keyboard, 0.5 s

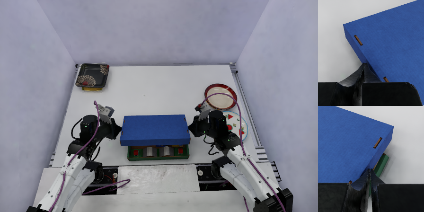R 161 825 369, -56 55 62, 82 31 48, 0. L -193 822 361, 52 50 69, 85 -32 -41, 0. Camera 953, 0 86 51, 100 -1 0

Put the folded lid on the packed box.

R> d2 f13 s13 k15 l1 L> d2 f17 s14 k16 l1
